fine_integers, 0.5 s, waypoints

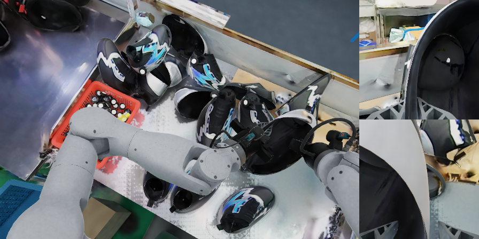R 462 -212 296, 47 13 -87, 5 -99 -12, 29. L 479 -105 283, 85 -39 -34, -40 -91 4, 7. Camera 152 15 992, 31 16 -94, 45 -89 0
46218,-21249,29555,-29230,-280,-7386,2938,47857,-10524,28310,23236,-4557,16199,663

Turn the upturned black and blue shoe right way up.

44902,-21638,31908,-29093,-225,-7379,7085,47861,-10523,28338,23229,-4563,16200,0
